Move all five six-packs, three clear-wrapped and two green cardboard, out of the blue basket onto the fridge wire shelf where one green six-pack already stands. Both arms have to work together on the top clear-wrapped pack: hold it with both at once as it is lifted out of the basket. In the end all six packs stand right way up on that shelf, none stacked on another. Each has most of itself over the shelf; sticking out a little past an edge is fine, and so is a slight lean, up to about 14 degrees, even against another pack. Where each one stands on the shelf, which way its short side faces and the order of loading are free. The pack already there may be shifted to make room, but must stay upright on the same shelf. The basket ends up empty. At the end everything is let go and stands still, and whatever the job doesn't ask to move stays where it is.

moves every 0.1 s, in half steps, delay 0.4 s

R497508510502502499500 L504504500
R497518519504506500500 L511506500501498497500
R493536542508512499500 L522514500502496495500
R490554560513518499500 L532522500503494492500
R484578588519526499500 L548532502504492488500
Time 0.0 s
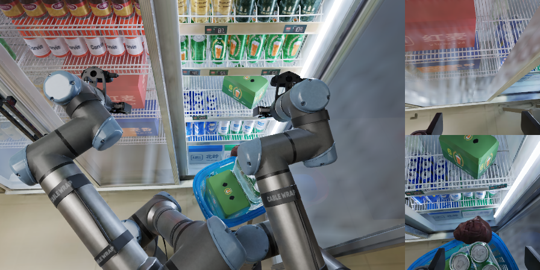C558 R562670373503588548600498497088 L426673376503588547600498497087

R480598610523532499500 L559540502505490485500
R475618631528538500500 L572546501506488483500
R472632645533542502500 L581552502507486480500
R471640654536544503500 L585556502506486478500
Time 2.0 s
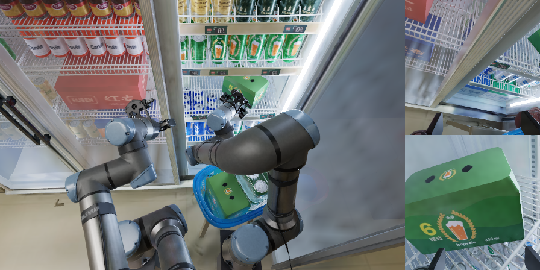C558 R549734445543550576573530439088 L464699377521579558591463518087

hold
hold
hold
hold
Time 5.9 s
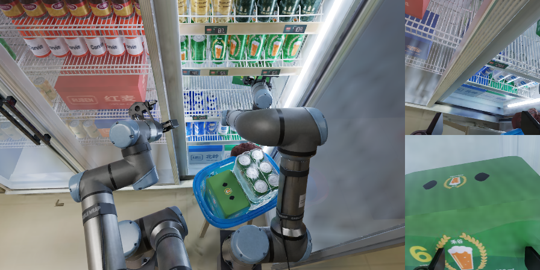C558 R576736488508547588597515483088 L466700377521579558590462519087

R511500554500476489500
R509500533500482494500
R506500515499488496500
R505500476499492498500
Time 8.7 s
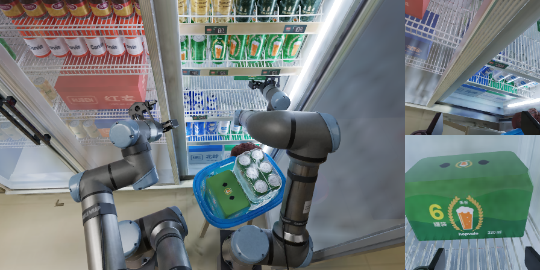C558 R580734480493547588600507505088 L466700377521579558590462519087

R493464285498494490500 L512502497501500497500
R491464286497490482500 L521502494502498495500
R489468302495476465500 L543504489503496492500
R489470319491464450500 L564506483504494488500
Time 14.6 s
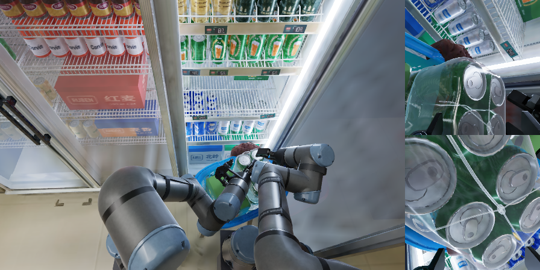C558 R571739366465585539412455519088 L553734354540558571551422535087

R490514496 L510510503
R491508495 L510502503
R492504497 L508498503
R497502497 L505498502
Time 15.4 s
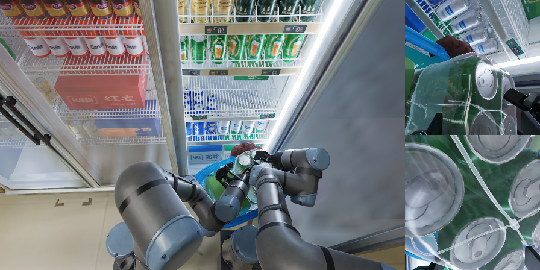C558 R570745366465585539412456519088 L554740355540558571551422535087

L504498499
L504498499
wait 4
L504498499
R495500498 L504496500
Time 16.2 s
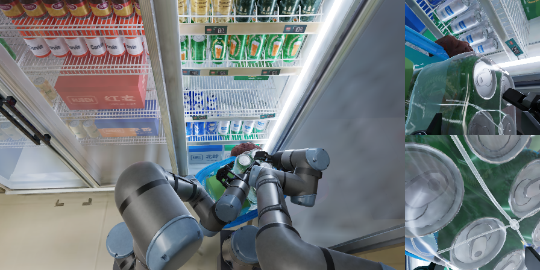C558 R569745366465585539412456519088 L554740355540558571552422535087

R493498499 L506496500
R492498497 L509494501
R490498497 L509494501
R490498497 L509494501
R490490497497498503500 L508484499502504499500
R490480497496498506500 L507472497
R491468499496498506500 L506460498504504499500
R492458501497498508500 L506448500506504500500
R493462503499498507500 L506452500506504498500
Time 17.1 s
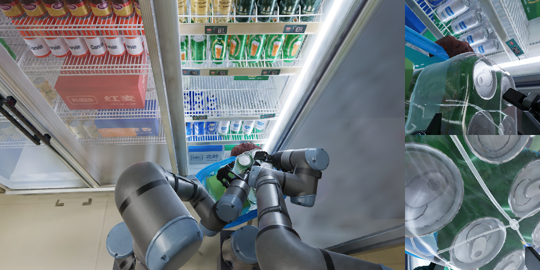C558 R569745366466586539412456519088 L555740355539558571552422535088

R494472502499498507500 L506462500
R494482502 L505472502
R494490502 L505480502
R494494502 L505484502
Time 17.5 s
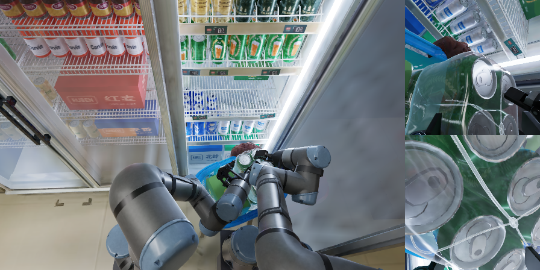C558 R569742366465586538413456520088 L554737354539558571553423534088

R494496502 L505486502
R494496500 L505486502
R494496500 L505488502
R494496500 L505488502
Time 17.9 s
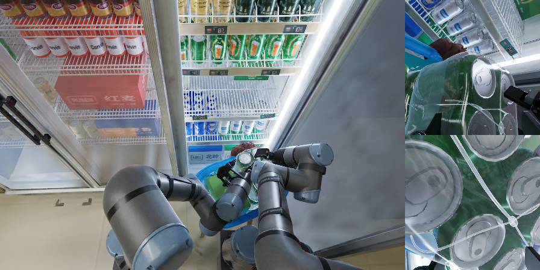C558 R569740366463585537413454520088 L555735354540558571554422533088

R494496500 L505488502
R494496500 L505488502
R494496500 L505488502
R490488506 L501478508502502499500
R486478512501500504500 L498470516503502501500
R480474521500502506500 L493466525503502503500
R476470527501502508500 L489464532505504502500
R474472528501504508500 L487466533505504502500
R471474531501504508500 L485470536505504502500
R470478532503504507500 L483472539505506502500
R467480535503504507500 L482472540505506502500
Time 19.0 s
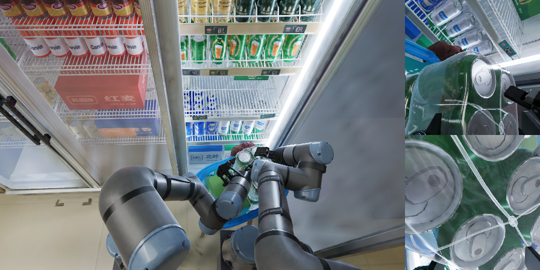C558 R568738367463585537414454520088 L554733356539558571555423532088

R467480535503504507500 L482474540503506503500
R465482536501504508500 L481474538503506503500
R467482535501504508500 L481474538503506503500
R466482538501504508500 L479474539503506503500
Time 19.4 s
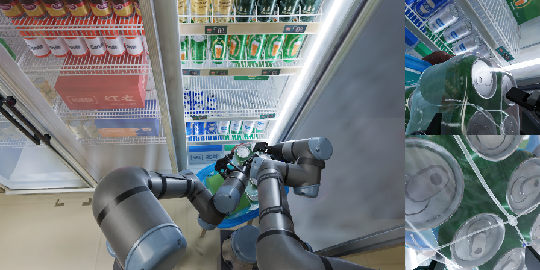C558 R566735371462584539415452521088 L551731360539558572557424530088

R466482538503504507500 L479476539505506502500
R466482538503504507500 L479476539505506502500
R473484528502502506500 L485480528504506500500
R473484528502504506500 L485480528504506500500
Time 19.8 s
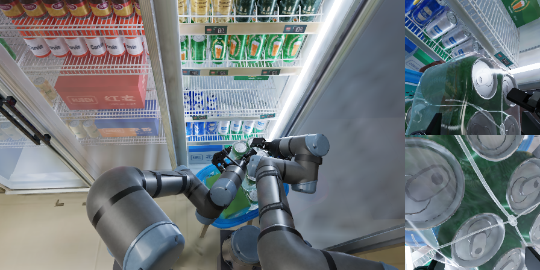C558 R564733375461583540416450523088 L548729365539558572560425529088

R473484530502504506500 L484480530503506501500
R470482534502504506500 L483478533503506503500
R476486527502502506500 L487480527
R475484529502502506500 L485480528503504503500
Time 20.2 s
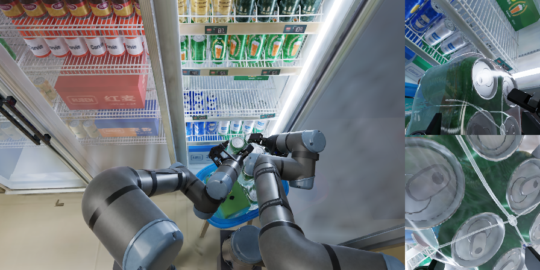C558 R561732379461582542418448524088 L545728369539558572562426527088

R474484532502502506500 L486480529505504502500
R473482535504504505500 L484478535505504502500
R477484529504504505500 L488480529504504500500
R475484529504504505500 L487480531504504500500
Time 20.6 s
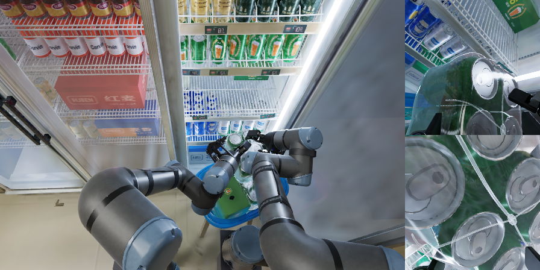C558 R558730382460581543419447526088 L543727373539558571563427525088

R473482530504504505500 L487478533504506500500
R470482534502504506500 L485478536505506502500
R474484528 L489480530503504503500
R473484528 L489478530503504503500
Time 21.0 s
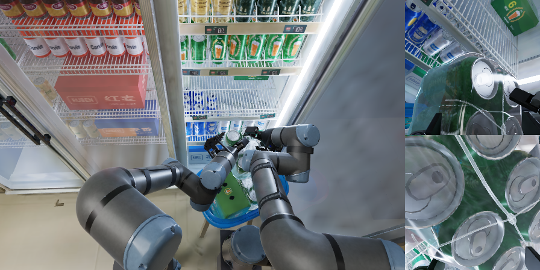C558 R556729386460580544420446526088 L540725377538558572565428524088

R473482530504502505500 L487478531503504503500
R471482531504502505500 L486478534505506502500
R469480534504504505500 L485476536505506502500
R469480536504504505500 L483476537505506502500
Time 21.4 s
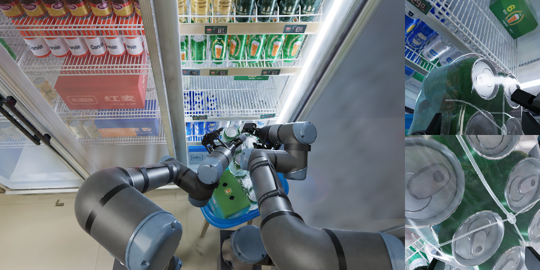C558 R554728389460579546422445528088 L538724381538558572567429522088

R469480536504504505500 L485476536505506502500
R467480537504504505500 L483476537505506502500
R467480537504504505500 L483476537505506502500
R469480534504504505500 L484478535505506502500
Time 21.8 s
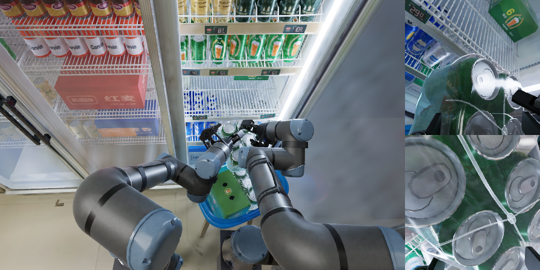C558 R552726392460579547423444529088 L535723385538558572568430521088

R469480534504504505500 L484478535505506502500
R469478534504504505500 L485478536505506502500
R470480532504502505500 L486478534505506502500
R469480534504502505500 L486478534505506502500
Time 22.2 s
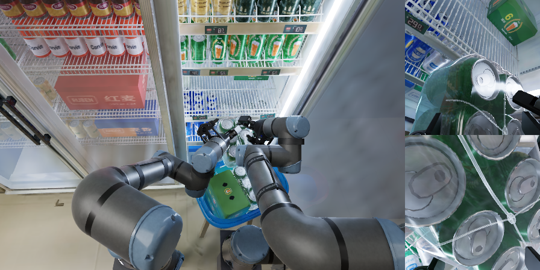C558 R549725396461578549424442530088 L533722389538558572570431519088

R469480534504502505500 L484476535505506502500
R471480531504502505500 L487478531505506502500
R470480532504504505500 L487478531505506502500
R469480534504504505500 L486478534505506502500
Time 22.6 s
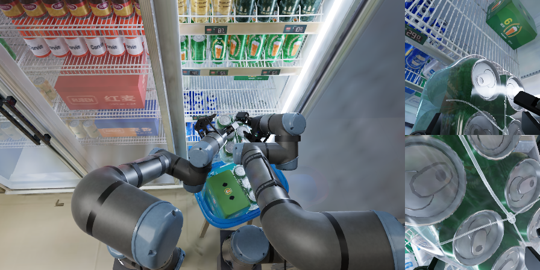C558 R546723400461577551425441531088 L530720394538558572572432517088

R471482529504502505500 L488480529505504502500
R470480532504502505500 L489480530503504503500
R470480532504502505500 L487480531503504503500
R473482528504502505500 L492482527503504501500
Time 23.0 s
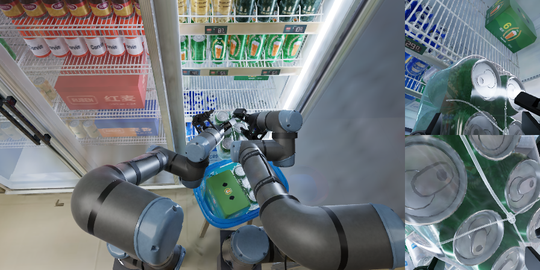C558 R544722403461576552426440532088 L527719397538558572573433515088

R471480531504502505500 L490480530505506502500
R470480532506502504500 L489480530505506502500
R474482528504502505500 L493482525504506500500
R473482528504502505500 L492484527505504502500
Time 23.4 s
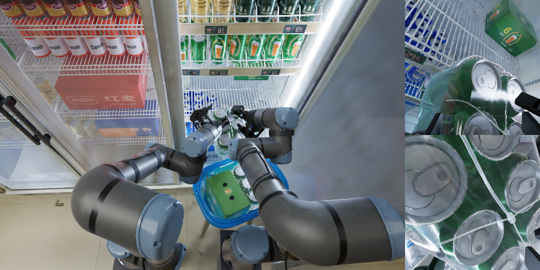C558 R541721407461575554428439533088 L525718402537558573575435514088

R471480531504502505500 L490484530505504502500
R476482525504502505500 L493486525
R473482530506502504500 L492486529
R474482532506502504500 L493486531503504503500
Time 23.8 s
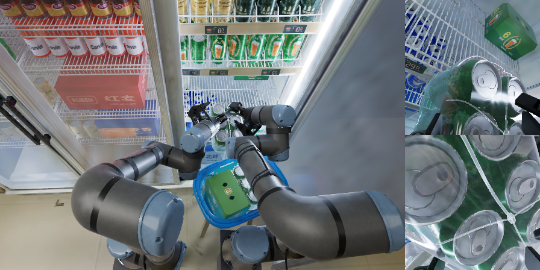C558 R539719411462574555429438533088 L522716405537557573576436512088

R474482536506500504500 L493488535503504503500
R473482539506500504500 L493488537504504505500
R473484541507500506500 L495490541504502505500
R476484542507500506500 L497492540507502506500
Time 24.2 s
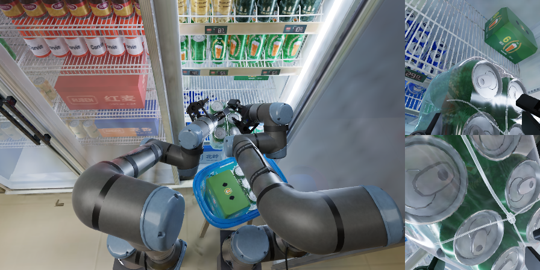C558 R537718414462573557430437534088 L520715409536557574577437511088

R479486543507498506500 L499494541507500506500
R479488543507498506500 L501494540507498506500
R480488542507498506500 L503494540507498506500
R482490542507496506500 L503496540507498506500
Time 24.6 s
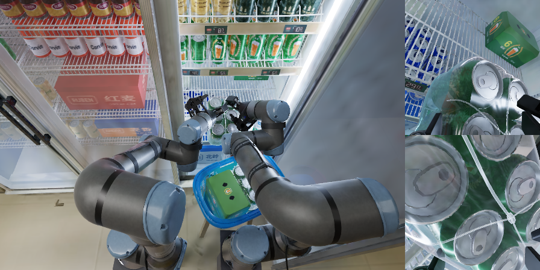C558 R536718417462572558431436534088 L519715413535557574578438510088

R484490541507496506500 L507496538507498506500
R483490539507496506500 L509496537506498504500
R483492539507496506500 L509496537506498504500
R484492541507496506500 L509496537506498504500
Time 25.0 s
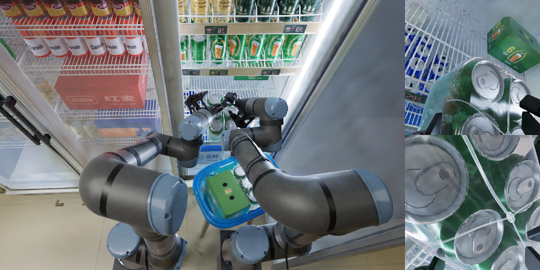C558 R534717423461570560432434533088 L517715419532557576580441510088

R483492544507496506500 L508496540506498504500
R484492545509496505500 L508496542507498506500
R484490545509496505500 L509498544507498506500
R485490536507496506500 L510496535504500505500
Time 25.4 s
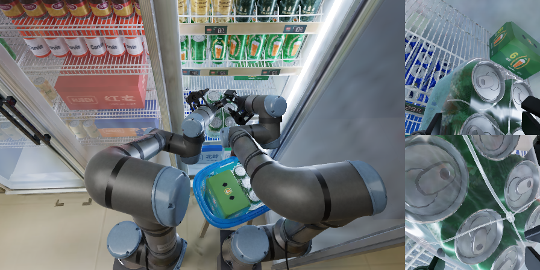C558 R534717427460568561433433531088 L517716424529556578581443511088

R485490536507496506500 L510496535506500504500
R483490539507496506500 L511496537506500504500
R482490542507496506500 L509498539506498504500
R482490542507496506500 L509496539506498504500
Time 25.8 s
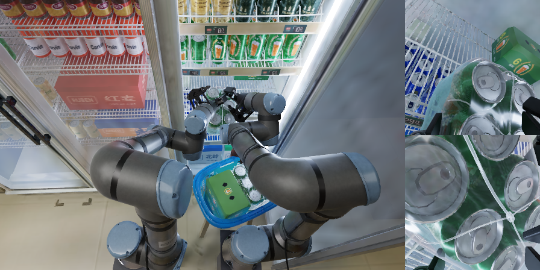C558 R534718432459567562433432530088 L516716428526555579582445512088

R483490544507496506500 L510498541506498504500
R483492544507496506500 L510496541505498502500
R482492542507496506500 L510496541505500502500
R482492540507494506500 L511496539507500501500
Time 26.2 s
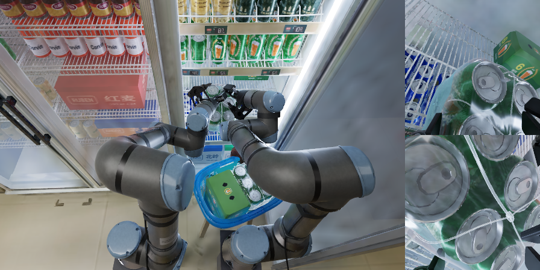C558 R533718437458565564434430528088 L516716434523555581584447512088

R483490533506494504500 L510496530505500502500
R482492531504494505500 L511496528506500500500
R483492528504494505500 L510498524
R483494528504496505500 L510498524506502500500
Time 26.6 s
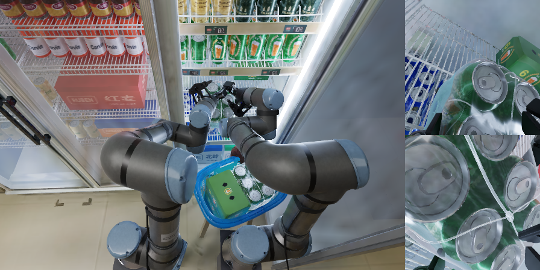C558 R533718442457563565435429526088 L516717439520554582585448513088

R484494526504496505500 L509498522
R484494524504496505500 L509498522
R485494521504496505500 L510498520
R485494521504496505500 L509498518504502500500
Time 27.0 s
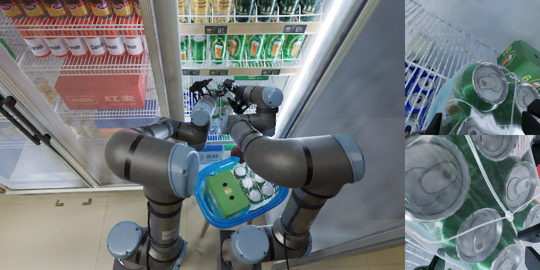C558 R533718445456562565435428525088 L515717442518553583585449514088

R486494519504496505500 L510498515
R485494517503496503500 L509498511
R486496512 L508500510
R487496510 L509500507
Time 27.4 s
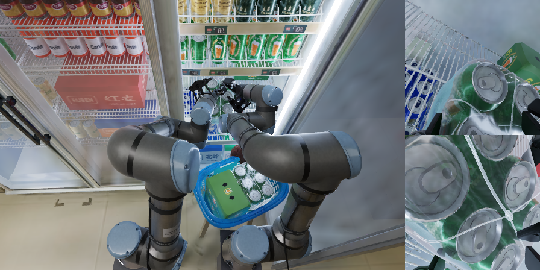C558 R532719449456561566436427524088 L515718446518552584585449513088

R487498510 L509502507503502497500
R488500507 L509502505
R488500507 L510500504
R490500506 L510500503
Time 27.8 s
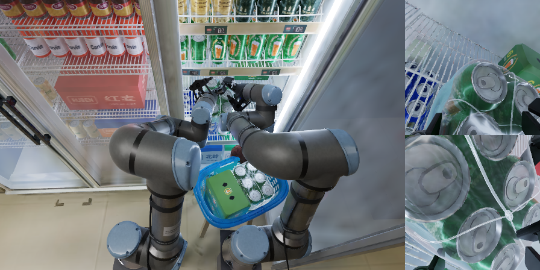C558 R532720451455560566436427524088 L515719447517551584585450513088

R490500506 L510498503
R490500506 L510498504
R490500506 L510498504504504499500
R489502504 L510498504506504498500
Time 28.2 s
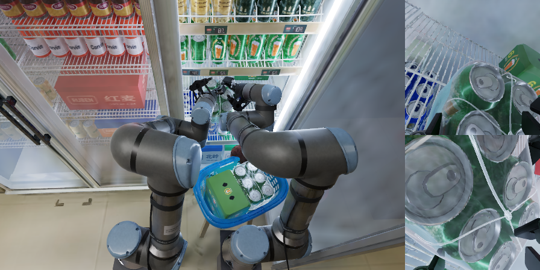C558 R532720452455560566436427523088 L515720448517551584585449513088

R489502504 L510498504504504499500
R489502504 L512498504
R489504504 L512498502
R487504505 L510498503
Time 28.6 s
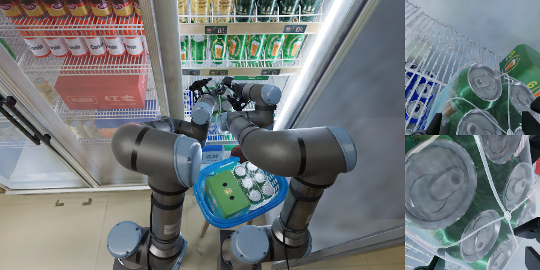C558 R532721452455560566436427523088 L515721449517550585585449513088

R487502505 L510496503
R488500503 L509496501
R488498503 L511494500
R489498500 L511494500
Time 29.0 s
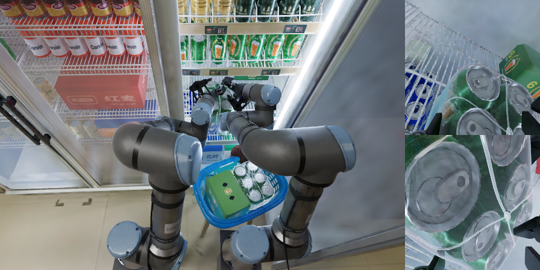C558 R532721453455560566436426523088 L515721449518550585585449512088

R489498500 L511492500
R489498500 L510492498
R489498500 L510492498
R489498500 L510492498
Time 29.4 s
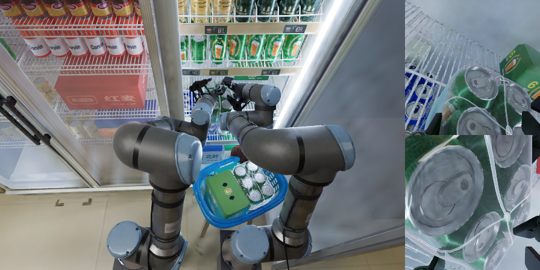C558 R532722453455560566436426523088 L515722450518550585585449512088

R489498500 L510492498
R489498500 L510492498
R489498500 L510492498
R488498498 L510492498
R498494494 L503494492
R505490491 L495496487
R513484473 L494490470
R520480458 L494486453
R524474426 L496478422
R528474398 L499476395
R527476370507492491500 L493468359
R524480352511486485500 L486462331497500499500
R523494370526470472500 L461458328492502501500
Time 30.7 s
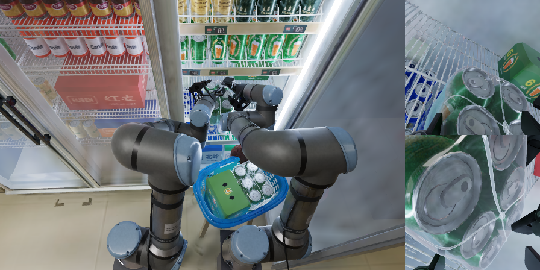C558 R532721452454559566437426522088 L515721448519549585585448511087

R519508393536458462500 L440456335486504503500
R517522424545448452500 L420460351481504506500
R515530451553440444500 L407462367479506506500
R513536469557438443500 L400464381477506507500
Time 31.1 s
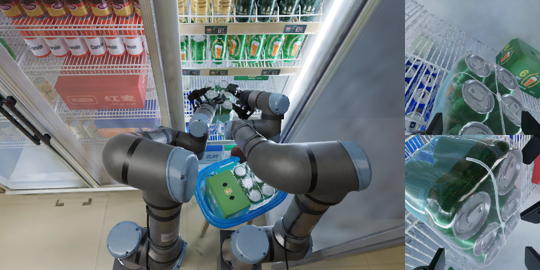C558 R536718437454559566434427519088 L514718432519550585585448511087

R513540480558436440500 L398466390476506505500
R512544487560436439500 L397468395476506505500
R511544491561436439500 L397468399476506505500
R512544493562438440500 L396468402476506505500
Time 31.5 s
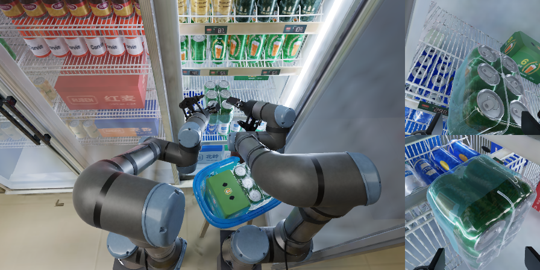C558 R538719426451557566420440493088 L505712414520556581586451513087

R512544493564438440500 L396468402478508505500
R511544496564440440500 L396468404478508505500
R511546496565440441500 L398468403478508505500
R511546496567440441500 L398468403477508503500
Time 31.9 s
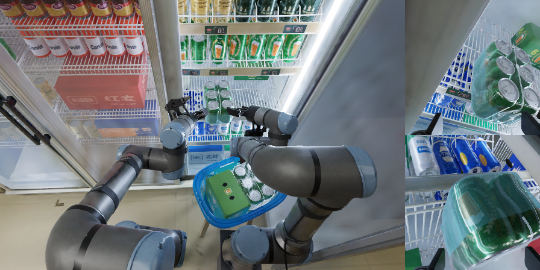C558 R539724425447553566415467459088 L493708401520564574588454516087

R511546496567442441500 L398468403477508503500
R500538504559450448500 L412468417480506504500
R486530514551458456500 L428472430484506502500
R472520526536472471500 L452480450490504502500
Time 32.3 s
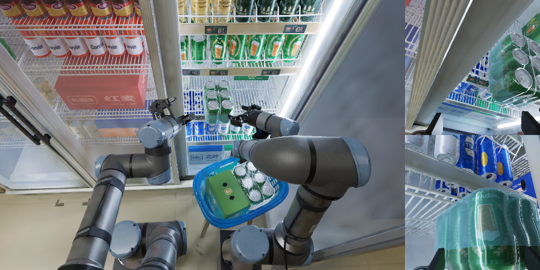C558 R541729424443550566425502434088 L480704390521571567589458517087

R461512533523482482500 L470488469494502500500
R458506534511490491500 L484492483
R460504534507496495500 L493496492
R465502531 L497496497
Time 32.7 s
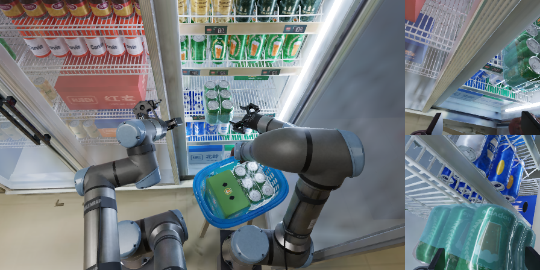C558 R541734424440546565445535424088 L469701380521577560590461518087

R467500531
R472500533
R473498535
R474498538
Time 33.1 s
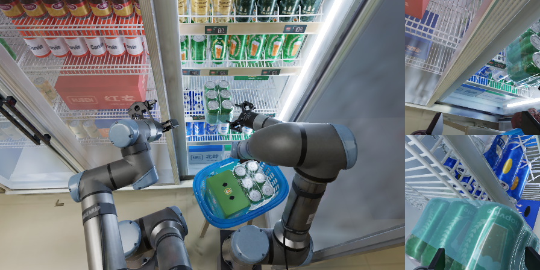C558 R536735428438545564452543424088 L466700377522579558590461519087

R474498543
R476498546
R475498551
R474498554
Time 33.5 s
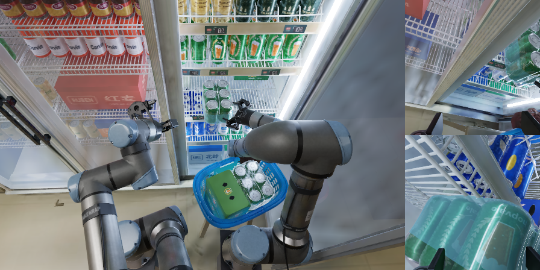C558 R532735432439545565452543424088 L466699377522579558590461519087

R473498556500498500500
R470498560
R469498562
R469498562
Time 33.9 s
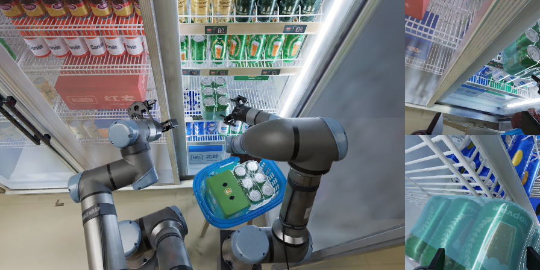C558 R529735437438545565452543424088 L466699377522579558590461519087

R467500563
R467498563
R468498565
R468498565
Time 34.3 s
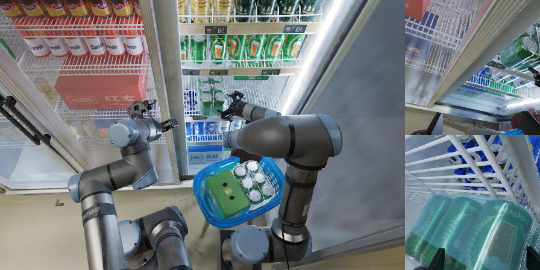C558 R526735444438545564452543424088 L466699377522578558590461519087

R468498565
R467498563
R467498563
R467498563
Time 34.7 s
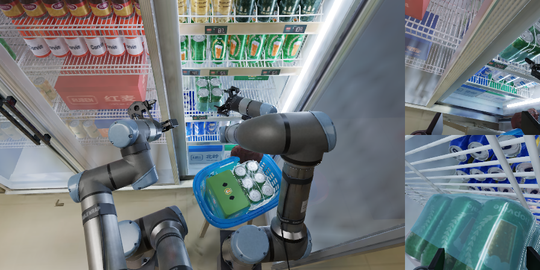C558 R522735451438545564452543423088 L466699377522579558590461519087

R467500563500498500500
R468500565
R468498565
R468498565
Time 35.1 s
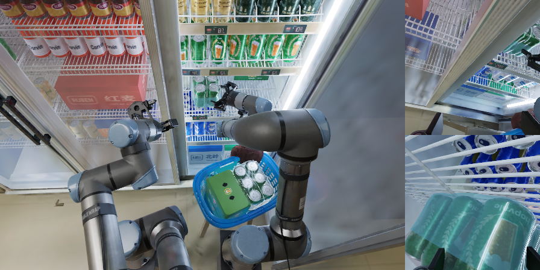C558 R518734458438545564452543423088 L466699377522579558590461519087

R465498564
R465498564
R467500563
R467500563
